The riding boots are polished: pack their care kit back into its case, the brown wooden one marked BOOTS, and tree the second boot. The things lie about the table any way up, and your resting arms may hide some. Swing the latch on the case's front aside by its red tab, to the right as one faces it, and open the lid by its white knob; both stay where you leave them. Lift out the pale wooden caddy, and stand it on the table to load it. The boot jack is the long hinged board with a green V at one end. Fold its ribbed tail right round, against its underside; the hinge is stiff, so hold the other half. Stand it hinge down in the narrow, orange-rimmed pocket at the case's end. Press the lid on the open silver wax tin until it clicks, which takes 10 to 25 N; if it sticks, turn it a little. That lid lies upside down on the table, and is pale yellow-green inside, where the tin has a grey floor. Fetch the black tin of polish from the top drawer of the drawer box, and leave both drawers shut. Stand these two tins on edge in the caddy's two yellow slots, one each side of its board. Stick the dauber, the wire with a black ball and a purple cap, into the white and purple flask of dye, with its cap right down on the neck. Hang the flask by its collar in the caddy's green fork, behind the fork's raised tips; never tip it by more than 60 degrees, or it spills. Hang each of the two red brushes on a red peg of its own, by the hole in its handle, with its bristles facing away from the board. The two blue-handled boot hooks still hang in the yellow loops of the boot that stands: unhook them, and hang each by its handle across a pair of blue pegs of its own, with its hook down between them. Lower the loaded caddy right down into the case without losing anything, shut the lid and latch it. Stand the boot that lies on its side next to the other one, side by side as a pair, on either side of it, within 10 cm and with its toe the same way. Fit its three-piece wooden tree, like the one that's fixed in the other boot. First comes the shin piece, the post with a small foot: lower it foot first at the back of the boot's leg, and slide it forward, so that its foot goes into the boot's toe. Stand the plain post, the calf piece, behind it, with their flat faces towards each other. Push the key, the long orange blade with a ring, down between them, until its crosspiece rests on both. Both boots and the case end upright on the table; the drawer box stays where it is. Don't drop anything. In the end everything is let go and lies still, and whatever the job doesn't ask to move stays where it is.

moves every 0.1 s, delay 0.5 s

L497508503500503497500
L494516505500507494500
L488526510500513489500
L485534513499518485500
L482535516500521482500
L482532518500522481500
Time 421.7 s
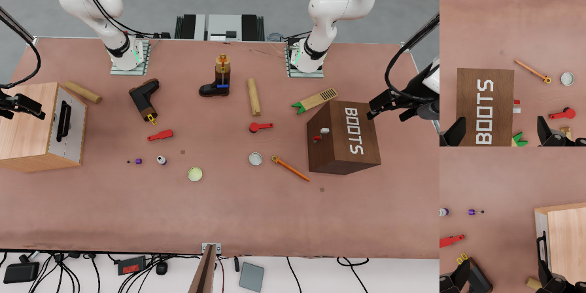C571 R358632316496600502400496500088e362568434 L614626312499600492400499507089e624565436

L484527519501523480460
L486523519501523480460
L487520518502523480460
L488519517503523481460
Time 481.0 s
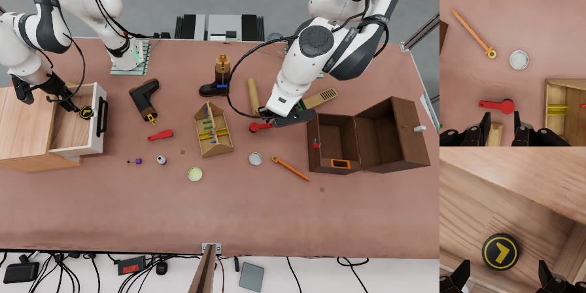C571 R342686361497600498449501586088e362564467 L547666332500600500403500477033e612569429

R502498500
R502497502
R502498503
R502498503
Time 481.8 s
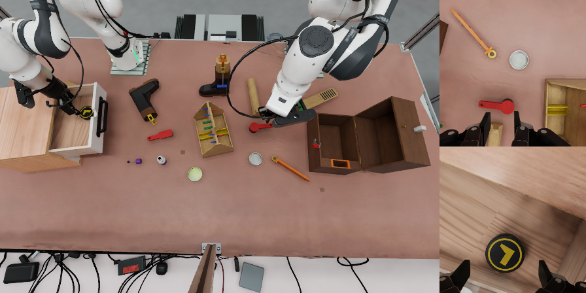C571 R343688359500600500453500588088e362564462 L547666332500600500403500477033e612569429

R501498501
R501498501
R502509501
R504520501
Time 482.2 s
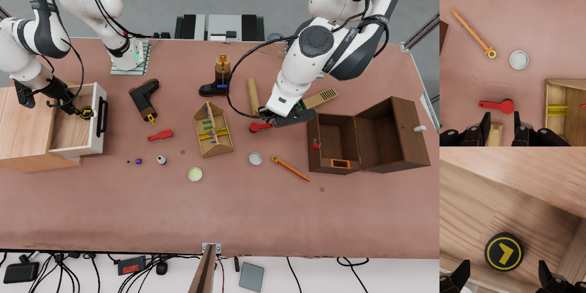C571 R343688360500600501453500588088e362564462 L547666332500600500403500477033e612569429

R503520501
R503527499
R502531497
R501532496
R501532496
R501527496
R500524496
R500521496
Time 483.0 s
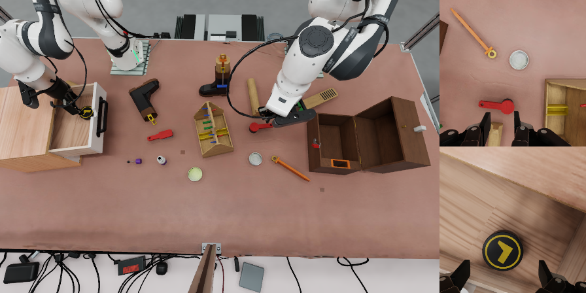C571 R345691361500600501453499588088e362564461 L547666332500600500403500477033e612569429

R500520497
R500521497
R500521498
R500518498
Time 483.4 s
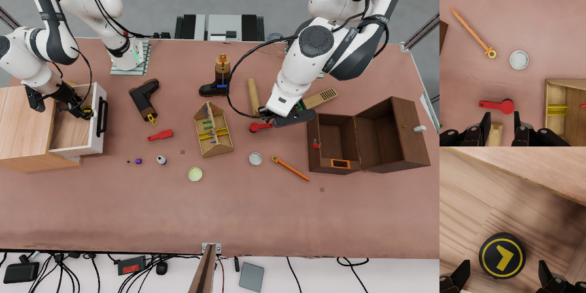C571 R345696360500600501453499588088e361564457 L547666332500600500403500477033e612569429

R500516498
R500513498
R500511498
R500511498
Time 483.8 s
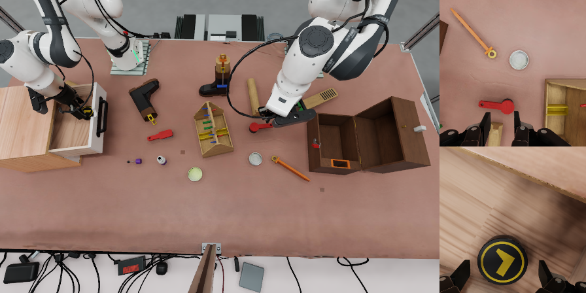C571 R345700360500600501453499588088e361564455 L547666332500600500403500477033e612569429

R500510498
R500510498
R500507499
R500504499
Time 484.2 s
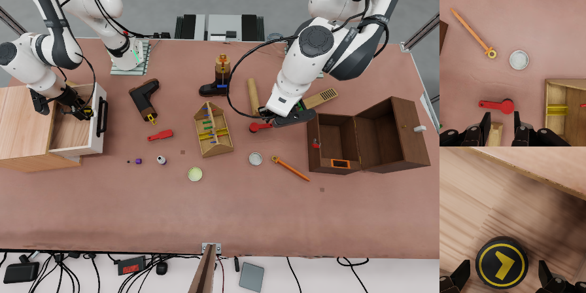C571 R345701360500600501453499588088e361564453 L547666332500600500403500477033e612569429

hold
hold
R500498499
R500497500
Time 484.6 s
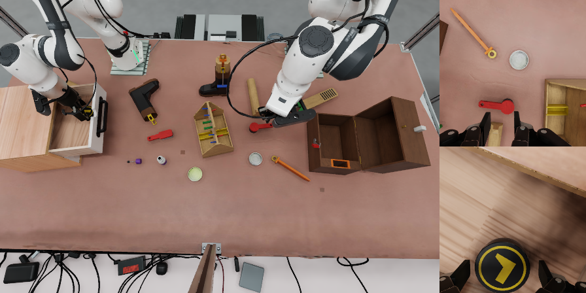C571 R345703360500600500453500588088e361564452 L547666332500600500403500477033e612569429

R500498500
R500498500
R500498500
R500498500
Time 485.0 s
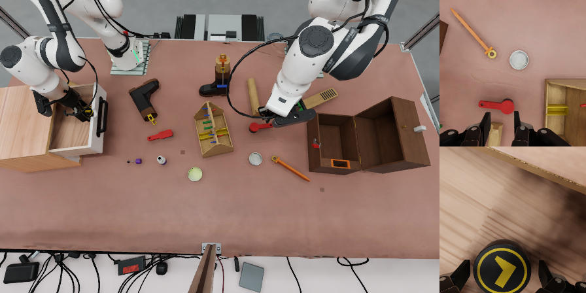C571 R345705360500600500453500588088e360564450 L547666332500600500403500477033e612569429

R500498500
R500498500
R500498500500499500460
R500498500500499500460
R500498500500499500460
R500498500500499500460
R499498500500500500460
R499498500500500500460
R499498500500500500460
R499498501
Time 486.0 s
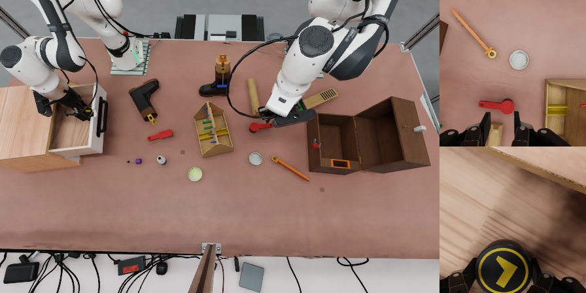C571 R345705359500600500453500588069e360564450 L547666332500600500403500477033e612569429

hold
hold
hold
R500500502
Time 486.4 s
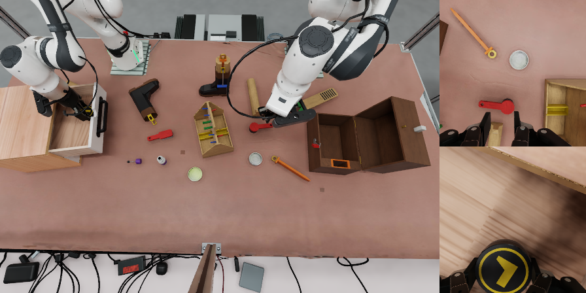C571 R345705359500600500453500588068e360564450 L547666332500600500403500477033e612569429

R500500502
R500500502
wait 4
R499489500 L489494501497500502500
R499477500 L478487501495501503500
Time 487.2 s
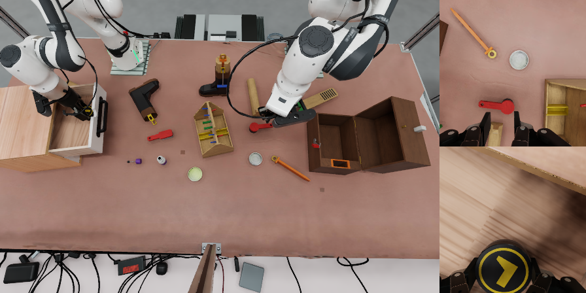C571 R345704359500600500453500588068e361564451 L547666332500600500403500477033e612569429

R499464500 L458475501489502506500
R499455499 L444465502483503509500
R499451499 L436459502478503511500
R498451499 L437458503476504512500
R498452499 L440459504475504511509
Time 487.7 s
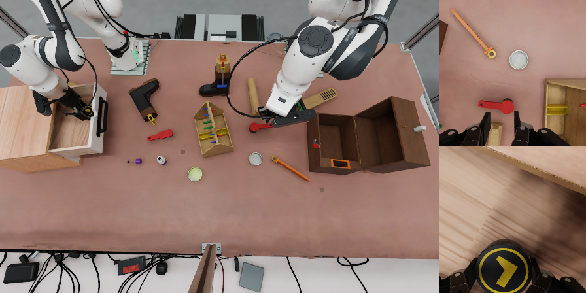C571 R345704360500600500453500588068e361564451 L547666332500600500403500477033e612569429

R498453498 L442461503474504511509
R508462495500500499490 L449466503479503508508
R517470492500500498490 L455470503484502507500
R524479490500500497490 L463476501488501505500
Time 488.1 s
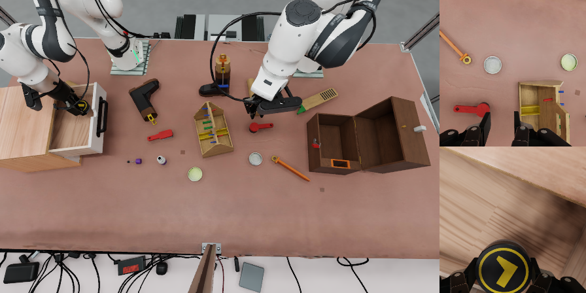C571 R345691360501600501453500588068e362564461 L529657332490598484403487481033e611568433

R534487487501500495490 L472480497492500504500
R541492486501500493490 L477483496494500502500
R546494484501501492490 L478486494496500502500
R536497486501501494490 L482491494497500502500
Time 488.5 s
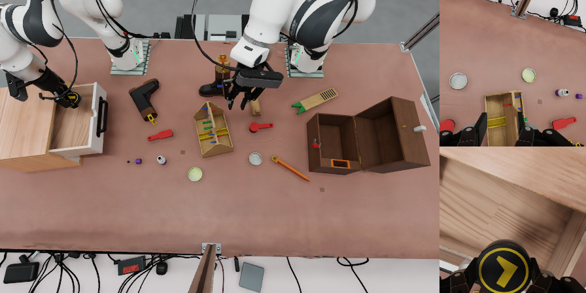C571 R346677360501600500452501588068e363564470 L510645334479590463404473490042e610566438

R536498485502502494490 L486496493
R538499483502502492490 L490500493
R544499481503502490490 L493501493
R536501481503502492490 L493501493
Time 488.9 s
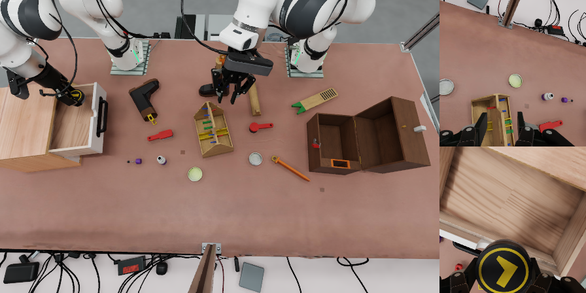C571 R356672359507600500451504587068e364564471 L502639335476586456405469493042e609566439

R538502480503502492490 L493501493
R540503479503502490490 L493501494
R545502478503502488490 L495501495
R536503480503501491490 L497500497
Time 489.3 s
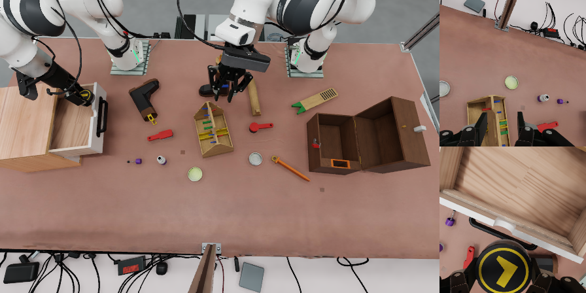C571 R366670357514599500450507587068e363564471 L500637335475585454405468493042e609567439

R537503479503500490490
R539503479503500489490 L502498499
R545503478503500487490 L503498500
R536505480503500490490 L503499501
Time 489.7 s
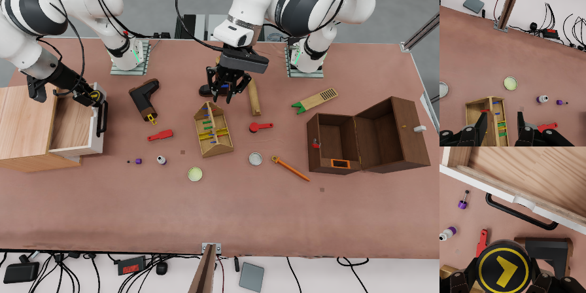C571 R380668355526597500452513587068e363564469 L499638334475585454405468493042e608567438

R537505479503500490490 L502499501
R539505479504500489490 L502500502
R545504478504500487490 L502500502
R536505479503500489490 L502500501
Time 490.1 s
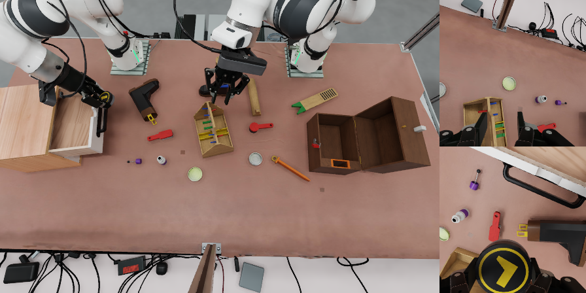C571 R392666352537593501454518587068e363564465 L498638333474585454406468493042e608567436

R537506478503501489490 L503500501
R539506478503501488490 L503500501
R544505478503501487490 L503500501
R536507480503500490490 L502500502
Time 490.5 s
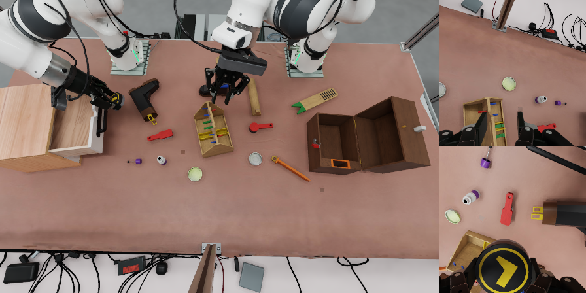C571 R404664350548588502456522587068e363564461 L498638333474585454406468493042e608567436

R537508479503500490490 L502500502
R540508478503500489490 L502500502
R545507477504501487490 L502499502
R536509479504501490490 L502499501
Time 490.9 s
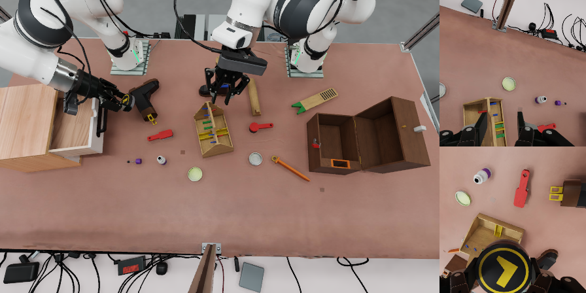C571 R416662347560580503459528587068e364564456 L498638333474585454406468493042e608567436

R537510479504501490490
R539510478503501489490
R545509477503501488490
R536511479503500491490
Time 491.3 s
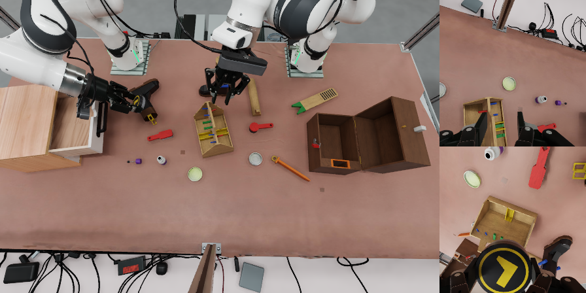C571 R426660345568573504461532587068e365564452 L498638333474585454406468493042e608567436

R538512479504500492490
R540511478504501491490
R545510477504501489490
R537513479503501492490
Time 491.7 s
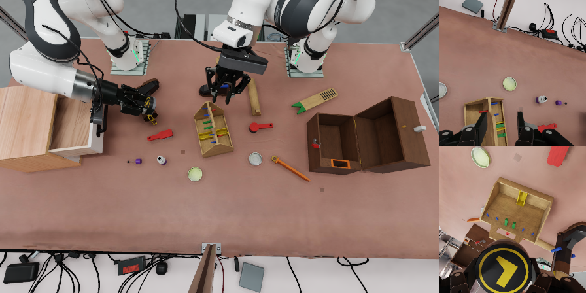C571 R440657341578562504466536587068e367565445 L498638334474585454406468493042e608567437

R538515479503501492490
R540514477503501492490
R545513477504501491490
R538515479504501494490
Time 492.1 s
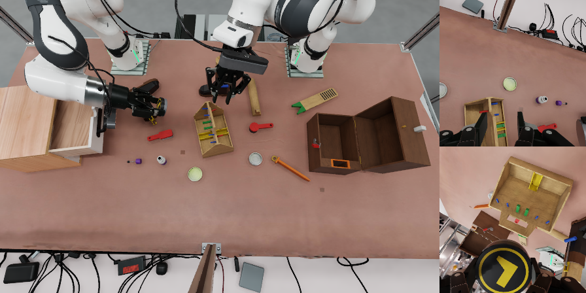C571 R450655339584555506469539587068e368566440 L499638334474585454406468493042e608567437

R540516478504501494490
R541515477504502494490
R546514476503502494490
R538517478503502496490
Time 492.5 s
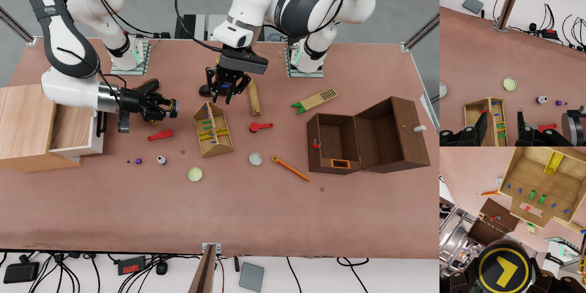C571 R463653336590544506473542587068e371568434 L499638334474585454406468493042e608567437

R537519477503502498490
R533521476503503500490
R532521476503504501490
R529521478503504501490
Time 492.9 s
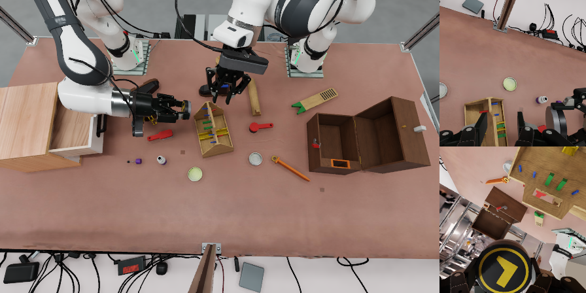C571 R475651334593536508476543587068e374571428 L499638334474585454406468493042e608567437

R525521479504504501490
R518522481504504502490
R515523481504504502490
R513523482505504503490
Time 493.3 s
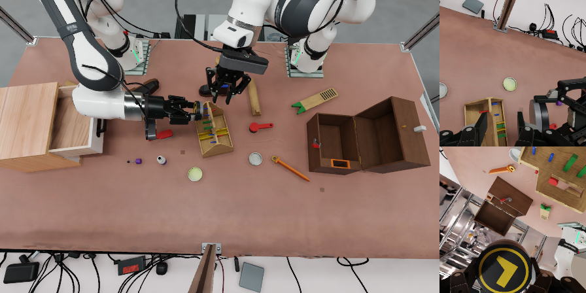C571 R484649332594532509477544587068e377574423 L499638334474585454406468493042e608567437

R513523482505505503490
R514523483505505503490
R514523483505505503490
R515523483505504503490
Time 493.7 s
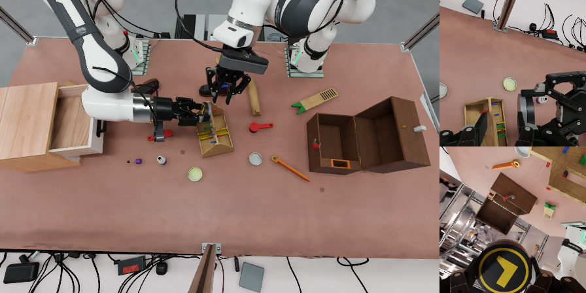C571 R491648331595530509477546586068e379576421 L499638334474585454406468493042e608567437

R512524484505504503490
R509525484505504503490
R506526485505505503490
R504525485505505503490
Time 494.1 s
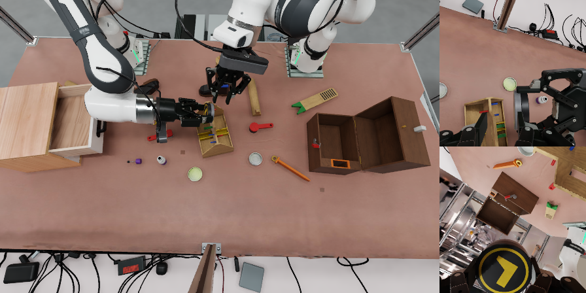C571 R493648329595530509477546586068e380577419 L499638334474585454406468493042e608567437

R504525485505505503490
R504524486505505503490
R504522488505503503490
R504516492504502502490
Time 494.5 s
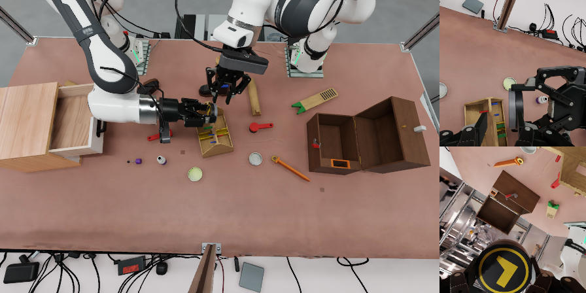C571 R496647329595530509477547585068e381578418 L499638334474585454406468493042e608567437

R503508495
R501502498
R499497500
R498496502
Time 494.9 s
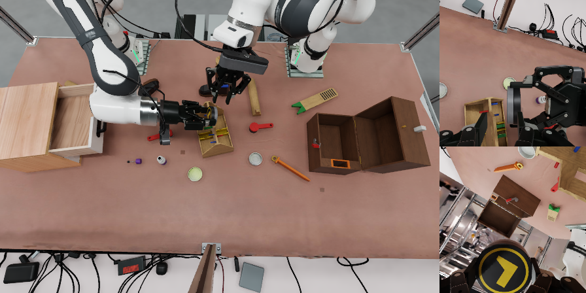C571 R496650327595531507478545587068e382578418 L499638334474585454406468493042e608567437

R498497503
R497499504
R497500504
R497500504
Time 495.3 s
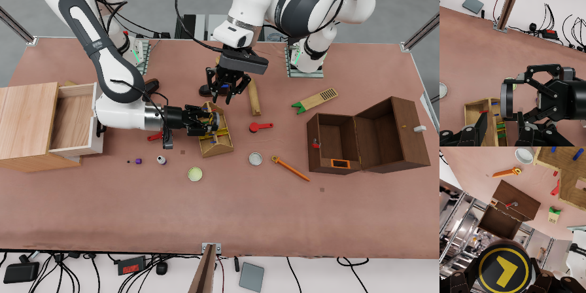C571 R497654325595532507480541589068e383581414 L499638334474585454406468493042e608567437

R497500504
R497500504
R497500504
R497501504
R497501504
R498502503
R498501502
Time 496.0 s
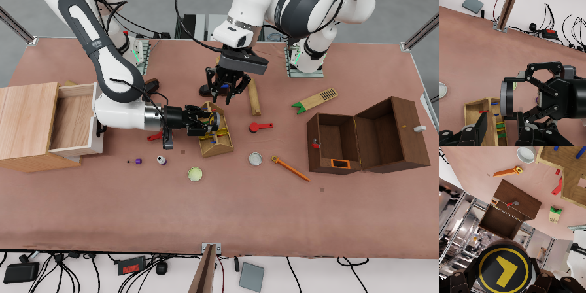C571 R498654324595532507480542589068e383581414 L499638334474585454406468493042e608567437

hold
hold
hold
hold
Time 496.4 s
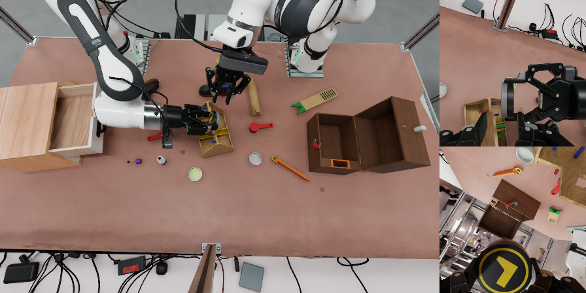C571 R497653325594532507479542589068e383580415 L498638334474585454406468493042e608567437

L496508495500500499500
L492516490500500498500
L489521486500500497500
L489523483500499497500
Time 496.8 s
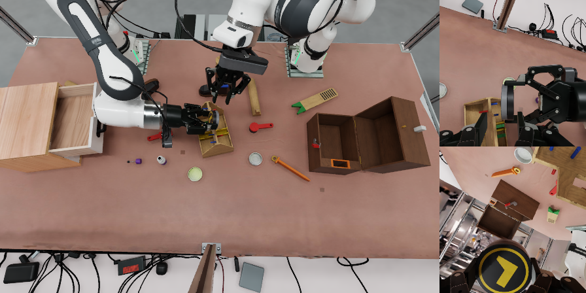C571 R497654326594533507479541589068e383580415 L498638333474585454406468493042e608567436

L490520483499498497500
L493516485499498497500
L496510488498497498500
L498506490498497498500
L500504491497497498500
L501504492497497498500
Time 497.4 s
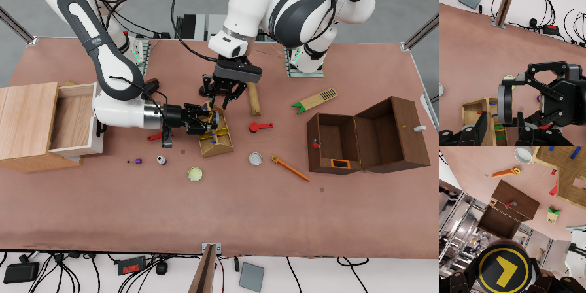C571 R497654326594533507479541589068e383580415 L496644331475586456405469494042e606569432

L501506492497498498500
L501506492498498498500
L501504493498498498500
L502501494497498499500
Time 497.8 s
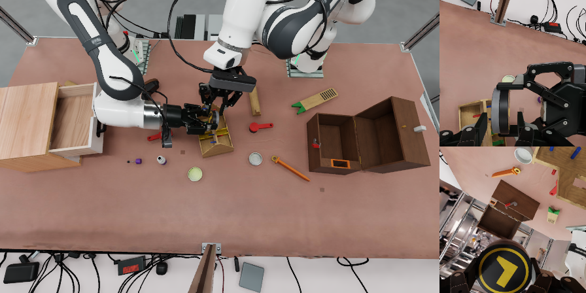C571 R497654326594533507479541589068e383580415 L493648329475587457405470494042e604572427

L502499495497498499500
L503498496497498499500
L503498496497498499500
L503498496497498499500
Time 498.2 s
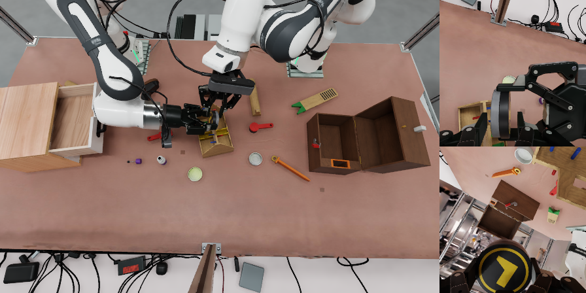C571 R497654325594533507479541589068e383580415 L493650327476587457405470494042e603572426

L502498497498498499500
L501498498
hold
hold
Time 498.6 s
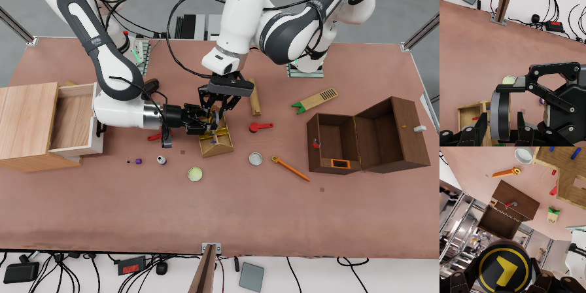C571 R497654325594533507479541589068e383580415 L492651327476587457405471494042e602573425

hold
hold
hold
hold
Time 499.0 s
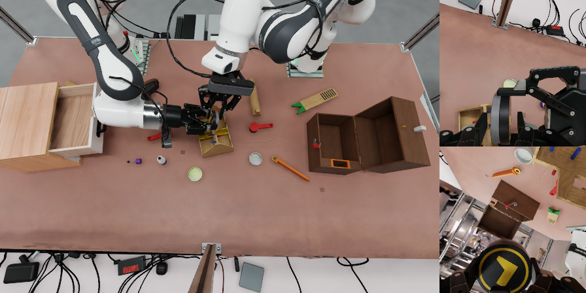C571 R497654325594533507479541589068e383580415 L493650326477586455405471493042e602573425

hold
L500501501500500500460
L500501501500500500460
L500501501500500500460
L500501500500500500476
L499500501500500500478
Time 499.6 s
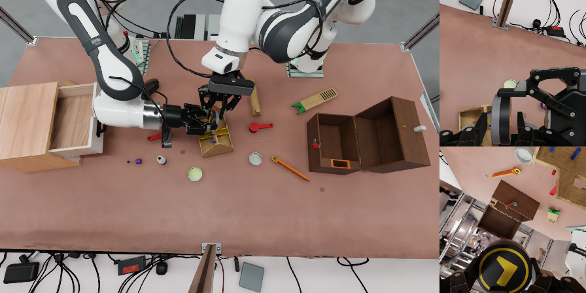C571 R497654325594533507479541589068e383580415 L493650326478586454404471493042e602573425

L499500501500500500478
L499500501500500500478
L499500501
L500500501
